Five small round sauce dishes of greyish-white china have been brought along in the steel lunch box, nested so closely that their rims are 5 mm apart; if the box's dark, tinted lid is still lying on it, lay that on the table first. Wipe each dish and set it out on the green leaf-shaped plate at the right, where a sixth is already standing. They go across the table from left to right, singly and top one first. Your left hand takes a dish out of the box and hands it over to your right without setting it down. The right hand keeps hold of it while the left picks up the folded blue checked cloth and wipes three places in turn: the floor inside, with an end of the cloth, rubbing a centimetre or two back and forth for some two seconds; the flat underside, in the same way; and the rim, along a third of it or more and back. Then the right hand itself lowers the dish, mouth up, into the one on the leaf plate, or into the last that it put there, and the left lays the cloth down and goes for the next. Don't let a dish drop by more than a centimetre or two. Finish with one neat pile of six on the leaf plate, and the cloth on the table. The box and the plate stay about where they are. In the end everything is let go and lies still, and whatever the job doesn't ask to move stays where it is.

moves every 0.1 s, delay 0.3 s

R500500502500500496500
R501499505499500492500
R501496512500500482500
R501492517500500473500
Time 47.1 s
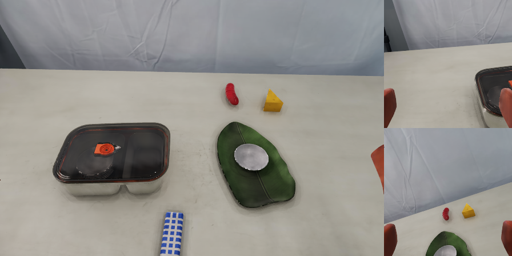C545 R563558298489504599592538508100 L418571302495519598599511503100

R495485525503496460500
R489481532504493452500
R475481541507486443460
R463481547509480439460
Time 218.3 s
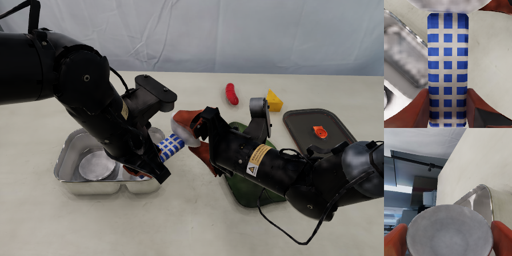C545 R496582333425520564530595505078 L480588318522596520569499427033

L499499501
L501504501
L502507502
L502510503
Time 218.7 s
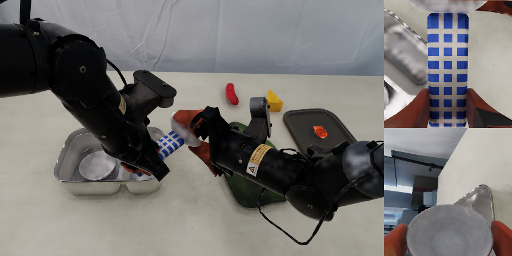C545 R495582333425520564530595505078 L480586317522596519568499427033

L503512503
L501506502
L499499500
L498494500
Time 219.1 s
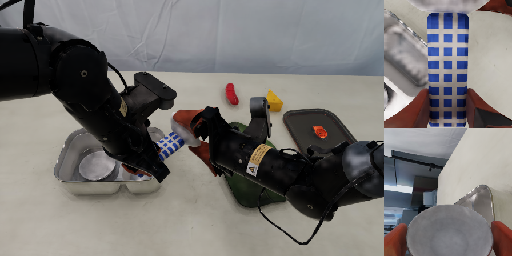C545 R496582333425520564530595505078 L480588317522596520569499427033

L497491499
L496487499
L495485499
L497491500
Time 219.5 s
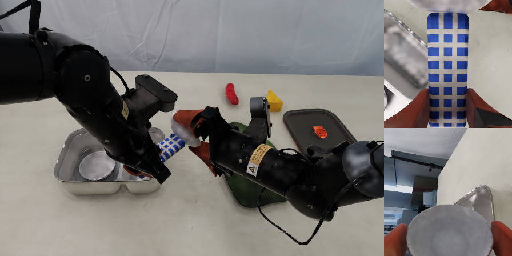C545 R496582333425520564530595505078 L480588318522596520569499427033

L499499501
L501504501
L502507502
L502510502
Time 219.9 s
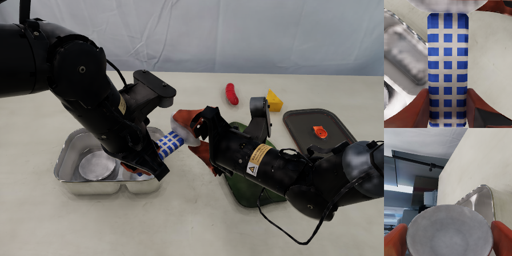C545 R495582333425519563530595506078 L480586317522596520568499427033

L503512503
L498510498
L493506493
R500501501501499499490 L485503485
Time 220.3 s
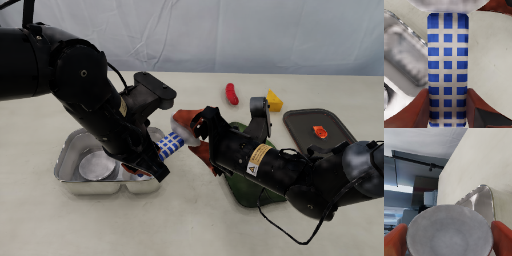C545 R495582333425519564530595506078 L480587317522595520569499427033

R500501501502499498490 L477501479
R501500501512498491490 L475496481
R502500503521496484490 L476493485
R502499503534493473490 L481488493
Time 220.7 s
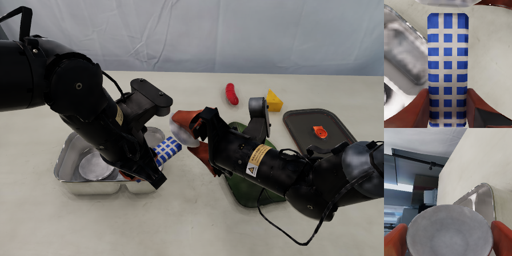C545 R495582333424520563530595506078 L478589315523595521569500427033

R502499503543491466490 L484486496
R502499503551489459490 L486486499
R503499503556488455490 L488483501
R503499504556489456490 L491486501
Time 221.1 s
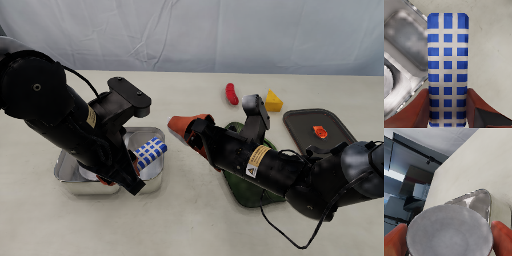C545 R495582332424520562547583530078 L472586313523595522569500427033

R503498504554489457490 L493490499
R503498504546491464490 L496495498
R503498504538493470490 L498498498
R503498504525496481490 L502500500497500501490
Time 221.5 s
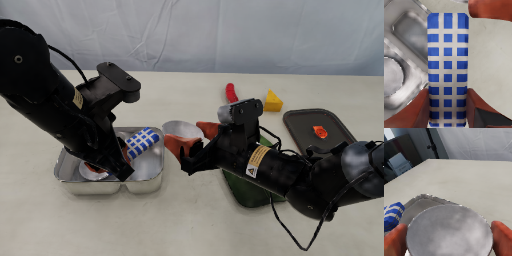C545 R495582332424521562565523572078 L469581314523595522569500427033

R503498504514498489490 L505502502496500502490
R503498504506500496490 L506504504495500503490
R503498504503501499490 L506506503495500503490
R503498504 L504506502496501503490
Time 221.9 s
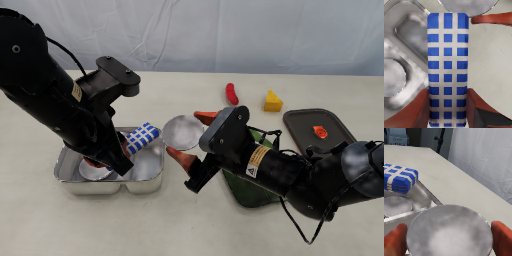C545 R495583332424521562557473578078 L470579316523595522569500427033

R503498504 L502505500496501503490
R503498504 L500504498497501503490
R502498504 L499504497498500502490
R502498503 L498504496
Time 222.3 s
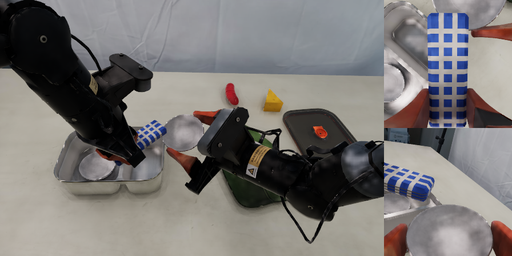C545 R495583332424521562555470578078 L473580318521596519569499428033

R501499502 L497504496
L497504496
L497504496
L497503496
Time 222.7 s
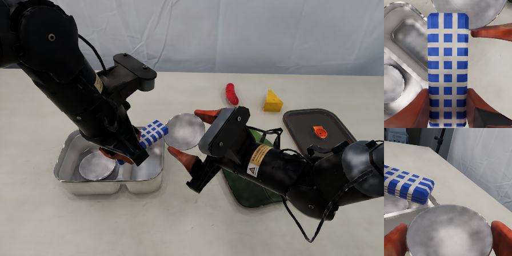C545 R495582333425521562556469577078 L473580318520596518569499428033

L497503496
L498502497
L499501498
hold
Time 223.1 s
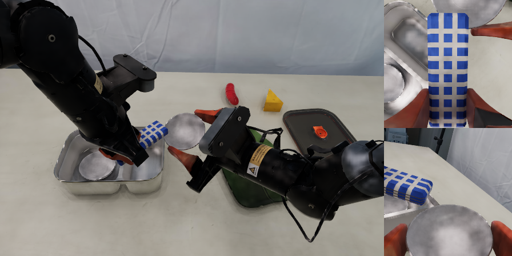C545 R495582333425520563556469577078 L473581318520596518569499428033

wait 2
L501504501
L502509502
L503513504500501500490
L505514506
L506509508
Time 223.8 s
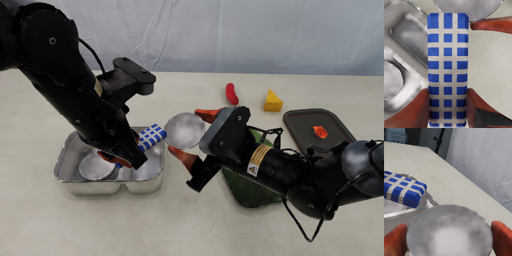C545 R495582333425520563556469577078 L472582317519597517569499428033

L506504509
L508499514
R499498499 L511496519
R498498498 L515493525
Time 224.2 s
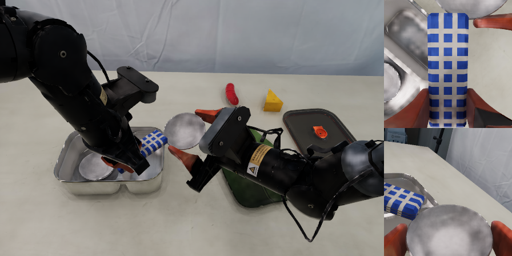C545 R495583333425521563556469577078 L473585318518597516569499428033

R496498497 L517490528
R495497495 L520489529
R496497496 L519490526
R498497498 L517492522
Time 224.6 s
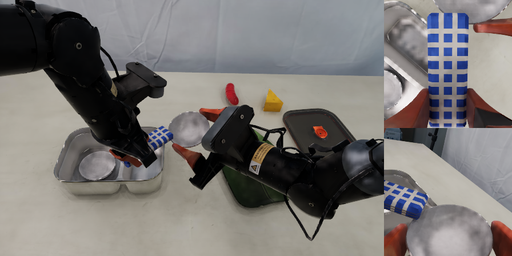C545 R497583335427521565558469575078 L476585322518597515568499427033

R499497499 L515494519
R500497500 L511496514
R500498500 L508498511
R500498500 L503500504
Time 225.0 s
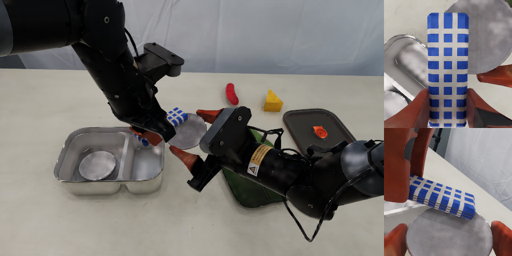C545 R496583333426521564557469576078 L482581330519597517568499426033

R501498501 L500502500
R501498501 L494505493
L489508488
L483510482
